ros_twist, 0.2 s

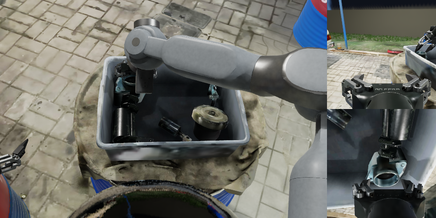R 659 36 97, 47 15 -87, -6 99 13, 77. L 424 338 148, 92 -27 -28, -27 -96 1, 102. Camera -1 4 848, 58 -6 -81, -3 -100 5

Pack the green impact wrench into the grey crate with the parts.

right_twist: {linear: {x: -0.055, y: -0.061, z: 0.097}, angular: {x: 0.00, y: -0.01, z: -0.08}}
right_gripper: {position: 0.075}
left_twist: {linear: {x: 0.000, y: 0.000, z: 0.000}, angular: {x: 0.00, y: 0.00, z: 0.00}}
left_gripper: {position: 0.102}
